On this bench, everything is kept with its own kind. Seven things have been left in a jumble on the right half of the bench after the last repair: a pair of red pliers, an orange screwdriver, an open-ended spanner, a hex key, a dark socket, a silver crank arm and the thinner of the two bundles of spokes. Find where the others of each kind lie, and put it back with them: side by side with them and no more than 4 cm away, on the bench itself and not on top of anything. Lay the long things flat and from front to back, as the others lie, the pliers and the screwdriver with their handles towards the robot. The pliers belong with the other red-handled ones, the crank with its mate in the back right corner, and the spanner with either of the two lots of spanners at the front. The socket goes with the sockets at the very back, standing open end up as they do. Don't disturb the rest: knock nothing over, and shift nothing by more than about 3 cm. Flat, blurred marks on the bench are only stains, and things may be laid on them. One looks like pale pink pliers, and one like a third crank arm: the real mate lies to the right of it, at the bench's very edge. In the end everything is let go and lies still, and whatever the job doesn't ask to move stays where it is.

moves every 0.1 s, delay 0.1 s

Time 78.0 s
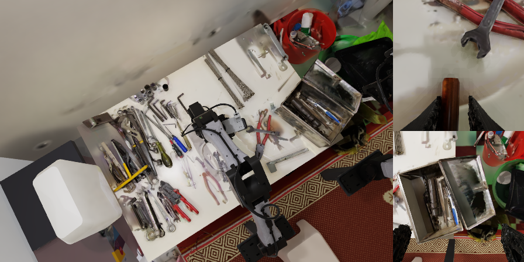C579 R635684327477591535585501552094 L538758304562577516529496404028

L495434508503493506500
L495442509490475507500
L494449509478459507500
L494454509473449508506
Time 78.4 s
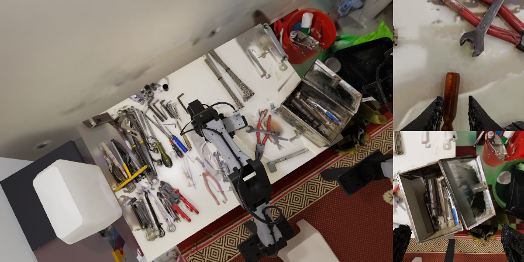C579 R635684327477591535585501552094 L535753303556582513544484412028

L498457510473446508506
L499455511476445509506
L498452513479444511500
L497450513482442512500
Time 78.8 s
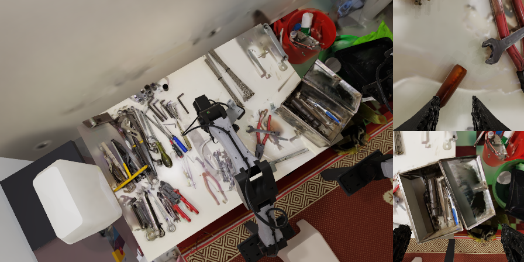C579 R635684327477591535585501552094 L535753302544590506580463453036

L496449513485441513500
L496448512487440514500
L496448512489440515500
L497448512492439516507
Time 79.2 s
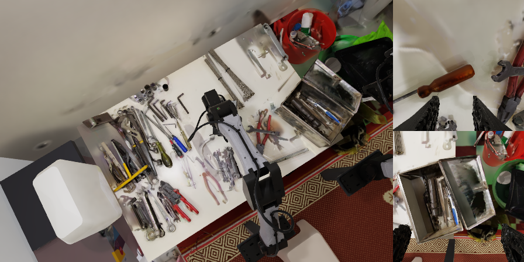C579 R635684327477591535585501552094 L534750301530595500595470510036

L497448512494439517507
L497448511497438518506
L497448511499438519500
L497451511502437520500
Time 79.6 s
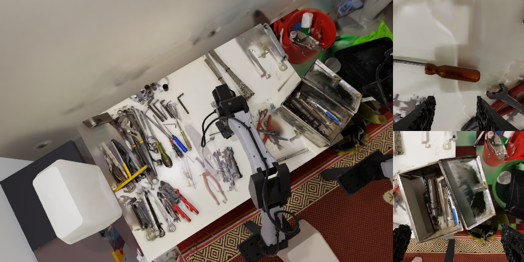C579 R635684327477591535585501552094 L535748300515599495578492562044

L497452512505437521500
L498455513508438521506
L499457514510439521506
L500462514511443521505
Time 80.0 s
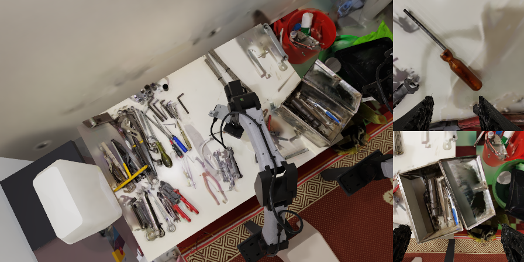C579 R635684327477591535585501552094 L537747300499599489534510593050

L501468514511446520500
L502473513511454518500
L502479512511460516500
L502482511510470512500
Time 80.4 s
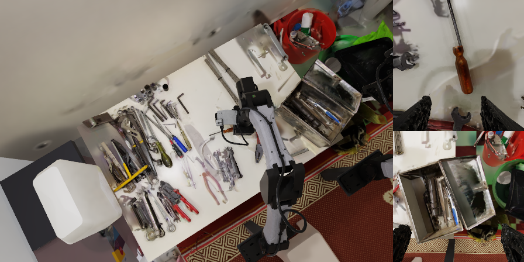C579 R635684327477591535585501552094 L539746301487598488490510599051

L502484511509478510500
L501483511508486507500
L500481511508491505500
L499479511508495504500
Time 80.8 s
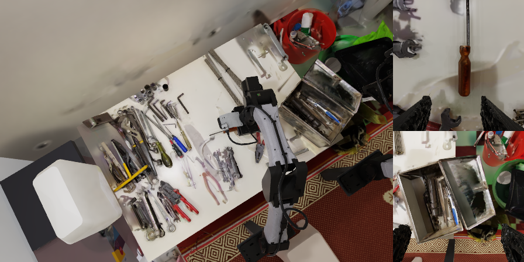C579 R635684327477591535585501552094 L540747301483598486473509596051

L499477511508497504500
L499477511508498504500
L499477511508498504500
L500480509507499503500
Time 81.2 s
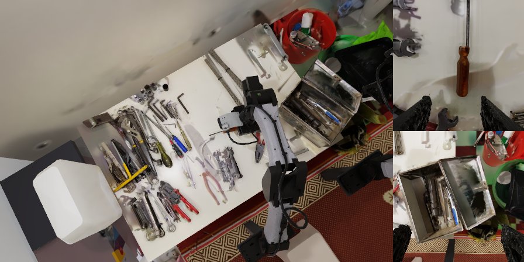C579 R635684327477591535585501552094 L540746302482598488471506596051

L500483506506499502500
L500485504505500501500
L499485503504500501500
L499487503504500501500
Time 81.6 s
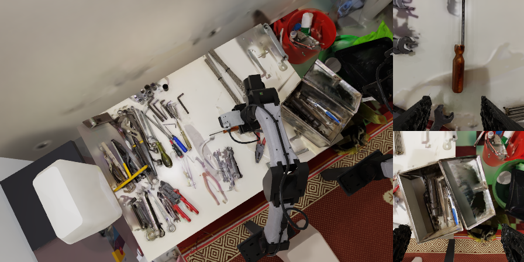C579 R635684327477591535585501552094 L540744303480598490471504595051

L500491502
L500496500
L501501500
L501503500
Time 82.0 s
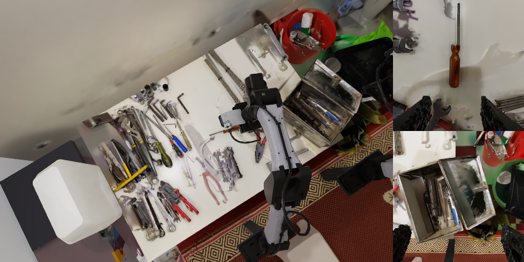C579 R635684327477591535585501552094 L540741304480598493470500595051

L501503500
L500503500
L500503499
L500503499
L500503499
L500503499
L500503499
L496508510505502500500
L493514522510504501500
L491523518509504501500
L491527512507505501500
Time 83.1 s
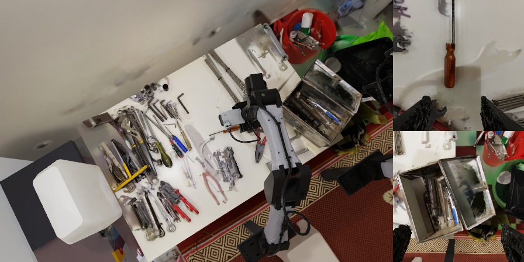C579 R635684327477591535585501552094 L540745307479598498472496596051

L491527506504505501500
L490524504504504501500
L489522503503502501500
L489523501
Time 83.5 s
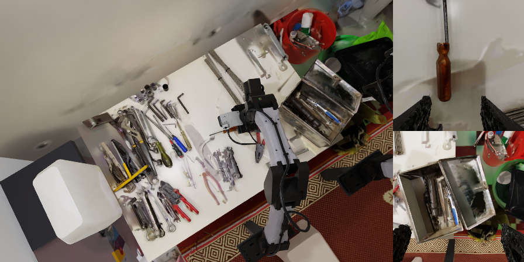C579 R635684327477591535585501552094 L539753306479598499475496597051

L491521493498501500500
L494521484494501499500
L495516486494501499500
L494513489495501499500
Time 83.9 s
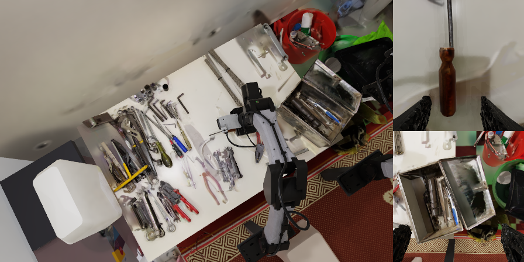C579 R635684327477591535585501552094 L539757304479598497474498597051

L494511492496501499500
L494510493496501499500
L494510493497501499500
L494510493497501499500
L495510493497501499500
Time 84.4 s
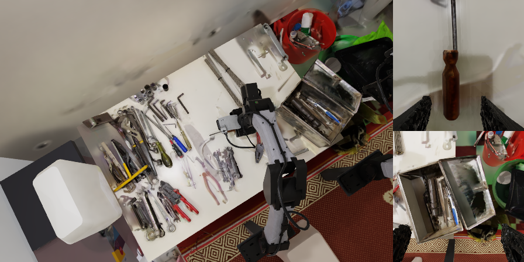C579 R635684327477591535585501552094 L538757303480598496475499597051

L498508496
L500507498
L502506500
L501505500
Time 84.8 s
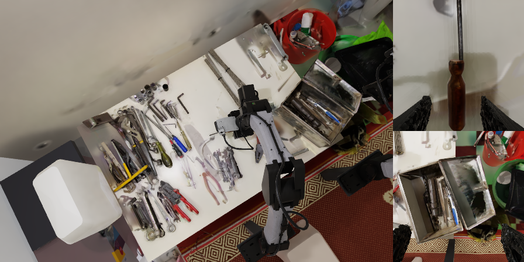C579 R635684327477591535585501552094 L537758302480598494476501597051

L501504501
L501502501
L501502501
L501502501
L501501501
L501501501
L501501501
L501501501
L501501501
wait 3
L500501501500500500460
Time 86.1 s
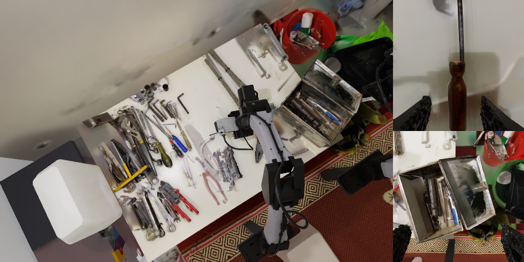C579 R635684327477591535585501552094 L537759302480598494476501597051

L499501500500500500460
L500501497499500500467
L500501498499500500484
L500501498499500500485
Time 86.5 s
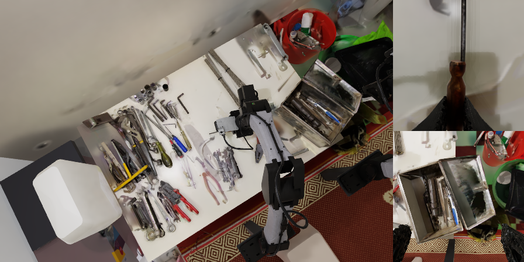C579 R635684327477591535585501552094 L537759302480598495476500597016

L500501498499500500485
L500501498
L500501498
L500501498
L500501498
L500501498
L500501498
L500501498
L500501498
L500501498
L500480496
L501459493500502500490
L497442496502511500490
L492426503505521499490
L473420506508543499490
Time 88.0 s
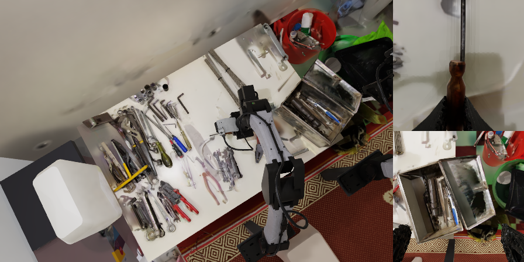C579 R635684327477591535585501552094 L537756300481598491483506598016

L456419503510560499490
L442437493508567501490
L438456487506569503490
L439479487505565505490
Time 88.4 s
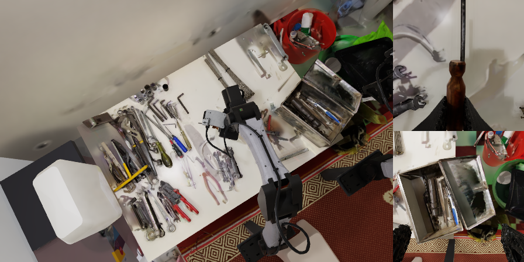C579 R635684327477591535585501552094 L519742297483599504534502594016

L439490492507560506490
L453502496509549505490
L465512500509539505490
L485514505508527503490
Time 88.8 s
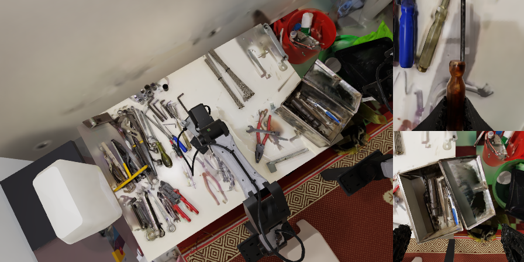C579 R635684327477591535585501552094 L503750288488599507572503570016

L495511509507518502490
L497501515508511502490
L497495515507506502490
L497489515507504502490
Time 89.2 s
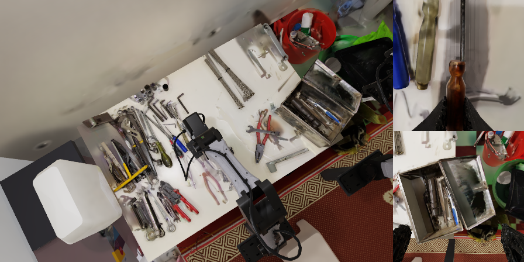C579 R635684327477591535585501552094 L502756287490599509580503559016

L497486513507503502490
L497486513507502502490
L497486513507502502490
L497486511506501502490
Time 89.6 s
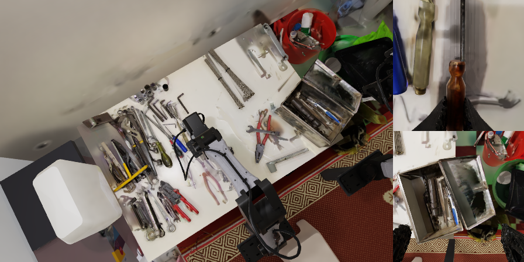C579 R635684327477591535585501552094 L502756288490599510581502558016

L498487509505501502490
L498488507504501502490
L498488506504500502490
L497488504503500502490
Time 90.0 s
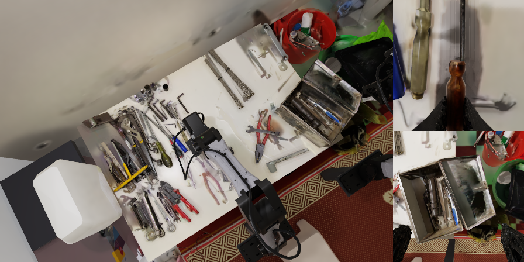C579 R635684327477591535585501552094 L502756289490599512582501558016

L498489503503500502490
L498490503
L499493502
L499498501
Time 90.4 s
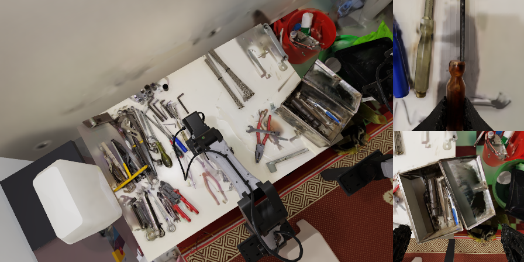C579 R635684327477591535585501552094 L502753290489598515582501558016

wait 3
L498508502
L497515505501500501490
L498521502
L501527498498500499490
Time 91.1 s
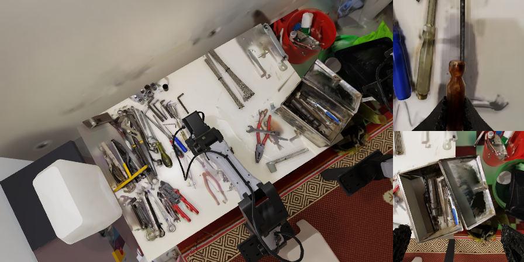C579 R635684327477591535585501552094 L500752292486597519582501558016

L504528493496500497490
L505525491495500497490
L506525491495500496490
L507525490494500496490
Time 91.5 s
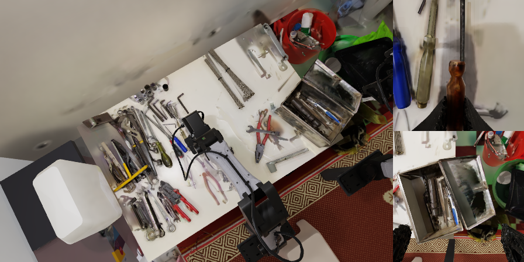C579 R635684327477591535585501552094 L500753293485597520582500558016

L507525490494500496490
L507525490494500496490
L506523491494500496490
L504517493496500497490
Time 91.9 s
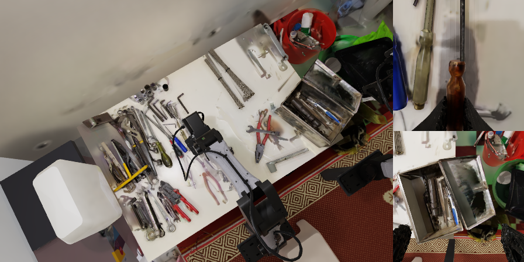C579 R635684327477591535585501552094 L501757291488598517582500558016

L502507497
L501501499
L501501498
L501501498
L501501498
L501501498
L501501498
L501501498
L501501499
L501501499
L501501498
L501501498499500500514
L501501499499500500513
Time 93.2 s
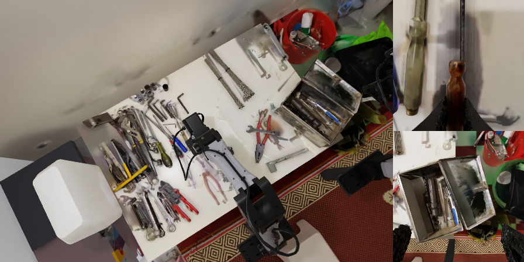C579 R635684327477591535585501552094 L501759291488598516582501557017

L501500499499500500511
L503501500
L503477498500500500500
L502454497501500501500
L504441496501498500500
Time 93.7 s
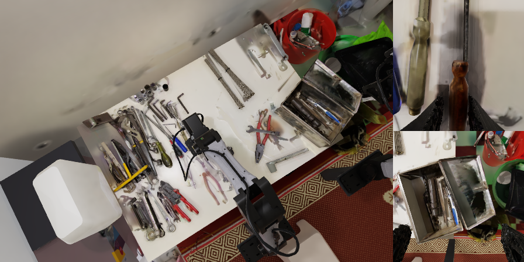C579 R635684327477591535585501552094 L501759290489598514582501558028

L504429498502496500500
L520422504503482496500
L540423505502469491500
L565443507497461486500
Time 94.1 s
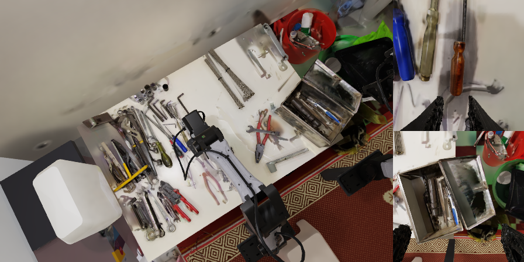C579 R635684327477591535585501552094 L506745289493599511575498566028

L580461509494458483500
L584479510490456482500
L581489511487454483500
L572491517489458486505
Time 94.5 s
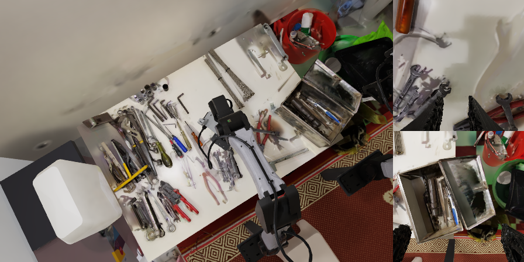C579 R635684327477591535585501552094 L533739293508600503549494587028

L567495521490462489505
L559495519492470492500
L552494518495476494500
L539494512496483496500
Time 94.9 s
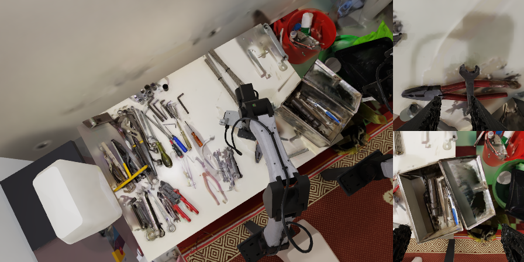C579 R635684327477591535585501552094 L554742299518598497524498597032

L530495509496488498500
L516494507498492499500
L508492506499494500500
L502490504500495501500
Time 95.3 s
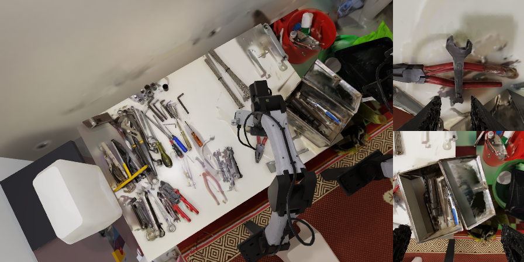C579 R635684327477591535585501552094 L561743300521598495517501598032

L500490504500496501500
L500490504500497501500
L500490504500497501500
L500492503
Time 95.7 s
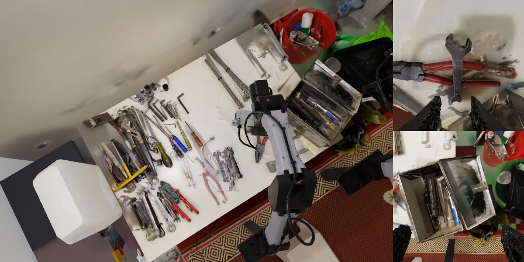C579 R635684327477591535585501552094 L561742301521598497515500599032

L500496500
L500499498
hold
hold
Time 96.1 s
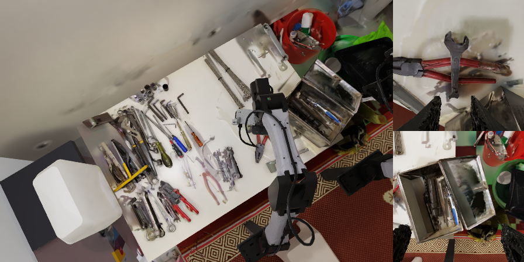C579 R635684327477591535585501553094 L561741301521598496513501599032

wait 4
L502507512506500501500
L504513523512499502500
L507521521511500501500
L509527513508500501500
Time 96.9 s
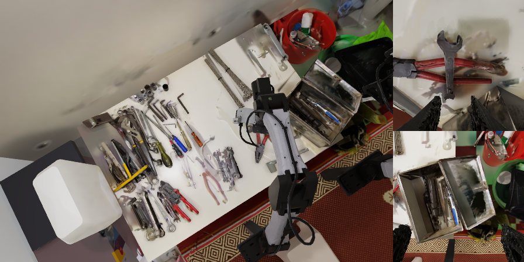C579 R635684327477591535585501553094 L563743304520598500514497599032

L508527507505500501500
L507528505504499500500
L504527503503499500500
L502528501
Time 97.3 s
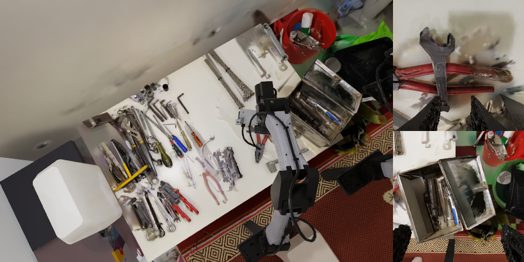C579 R635684327477591535585501553094 L566751304520598502514495599032

L501527492498499500500
L502525483494500500500
L501518486495500500500
L501514489496500500500
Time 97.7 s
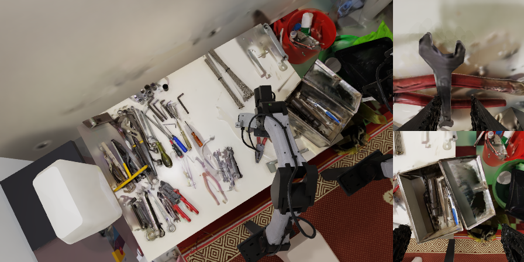C579 R635684327477591535585501553094 L566755303521598500514497599032

L501514490496500500500
L501514489496500500500
L501514489496500500500
L501514490496500500500
L501513490496500500500
L501513490496500500500
L501513490496500500500
L501513490496500500500
L501513490496500500500
L501513490496500500500
L501513490496500500500
L501500489496500500500
L501486488496500500500
L501488487496500500500
L500492488496500500500
L500496494
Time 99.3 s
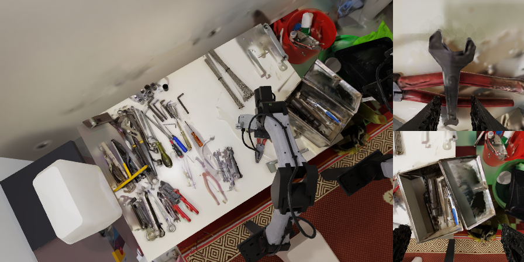C579 R635684327477591535585501553094 L566755300521598495514502599032

L499501497
L499503498
L499506499
L499507501
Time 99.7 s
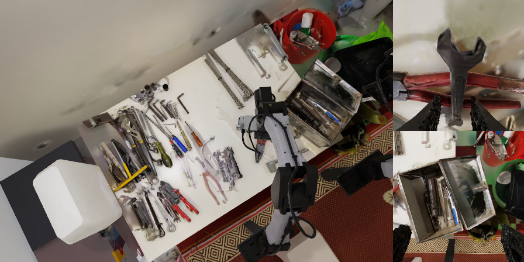C579 R635684327477591535585501553094 L567755299521598494514503599032

L499508503
L499509503
L499508503
L499507502
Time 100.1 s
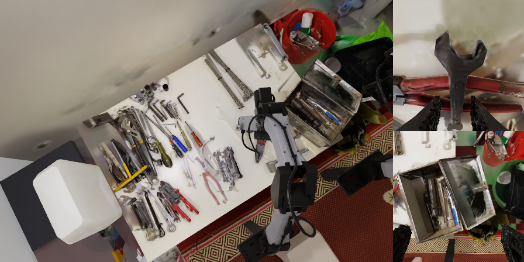C579 R635684327477591535585501553094 L567757299521598495514502599032

L499505501
L499504501
L499504501
L499503501
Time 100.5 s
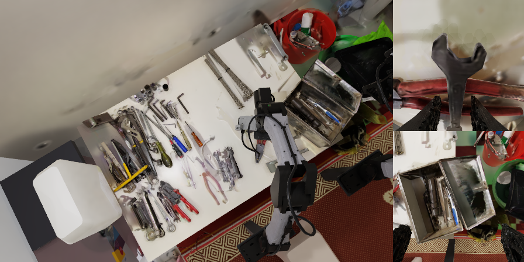C579 R635684327477591535585501553094 L567757299521598495514502599032

L499503501
L500502500
hold
hold
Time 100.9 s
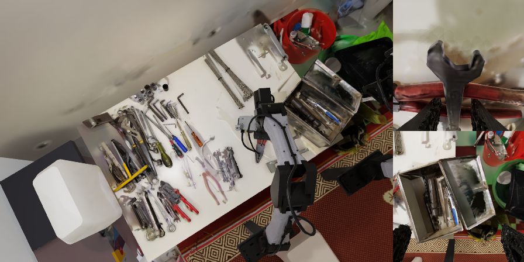C579 R635684327477591535585501553094 L566758300521598496514501599032

L500500499501500500468
L500500499501500500468
L499498501501500500487
L499497502501500500489
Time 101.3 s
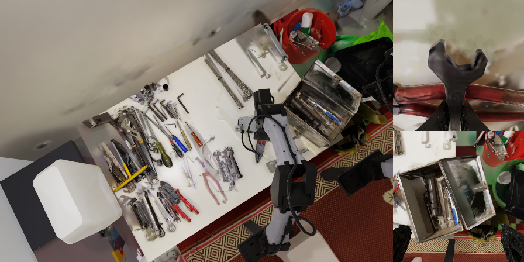C579 R635684327477591535585501553094 L567759299521598495514502599013

L499498502501500500489
L500500500500500500489
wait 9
L500473499502501500490
L499446498504502501490
L498435497506508501490
L496426498509515502490
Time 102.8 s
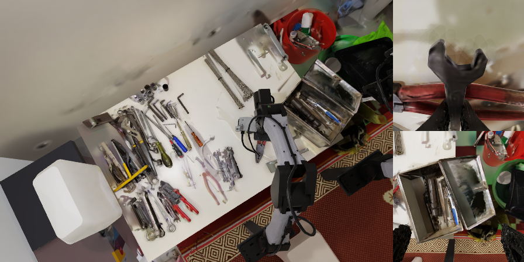C579 R635684327477591535585501553094 L567755298521598494514503599013

L485426489511536504490
L474432476510554506490
L463454465507561507490
L454471462505561507490
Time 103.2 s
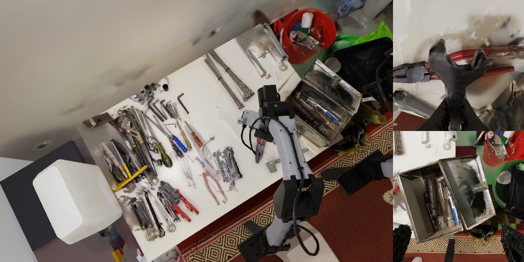C579 R635684327477591535585501553094 L563741295516599495551496586013

L452493461502552505490
L456510458499545504490
L470521466497535501490
L480526479498527500490
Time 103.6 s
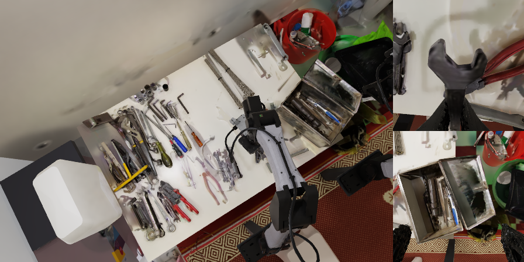C579 R635684327477591535585501553094 L550747281512598483581500558013

L488518493501518500490
L492516496500511500490
L493510498500507500490
L494505499500504500490
